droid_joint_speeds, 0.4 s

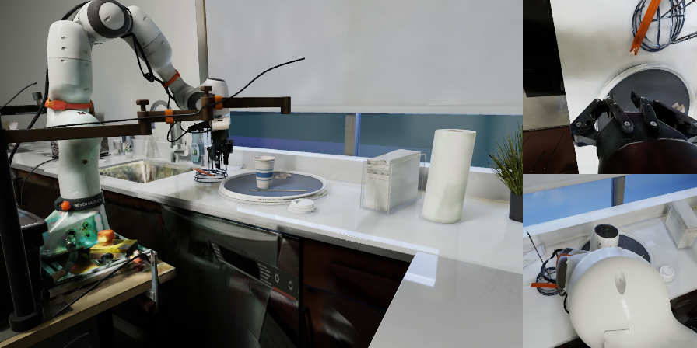R joints -6 4 -1 -134 14 146 66, 539 -46 119, 14 12 -98, 98 9 15, 43. Camera -407 -1067 395, 74 63 -23, 65 -76 -2

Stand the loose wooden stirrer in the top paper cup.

[0.01, 0.04, -0.13, -0.06, -1.06, 0.27, 0.41, 0.50]
